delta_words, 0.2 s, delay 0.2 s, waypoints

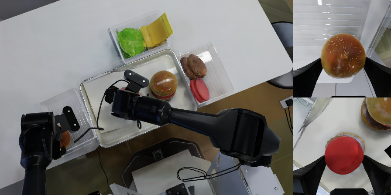R -69 698 110, -8 98 18, 88 16 -45, 81. L -308 690 -15, -27 94 -18, 46 -3 -89, 85. Camera 756, 0 98 17, 100 0 0

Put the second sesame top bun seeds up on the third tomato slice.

R right 1 up 4 away 2 tipleft 1 open 18 L up 3 tipaway 1 close 18
